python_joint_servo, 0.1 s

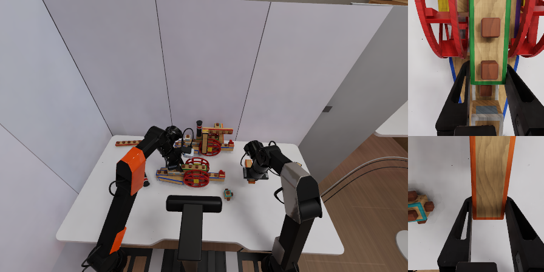R joints 16 106 -89 61 -4 16, 319 -256 91, 17 -3 -99, -2 -100 3, 31. L joints -27 132 -136 79 -20 61, 362 81 100, 0 -40 -92, -100 1 0, 31. Camera -100 -13 808, 70 -1 -72, 3 -100 4
right.servo_j([0.271, 1.858, -1.545, 1.057, -0.075, 0.281])
right.gripper.move(0.031)
left.servo_j([-0.479, 2.305, -2.365, 1.370, -0.353, 1.071])
left.gripper.move(0.031)

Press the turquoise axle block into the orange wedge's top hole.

right.servo_j([0.286, 1.855, -1.607, 1.127, -0.040, 0.123])
right.gripper.move(0.000)
left.servo_j([-0.480, 2.320, -2.387, 1.389, -0.348, 1.072])
left.gripper.move(0.000)
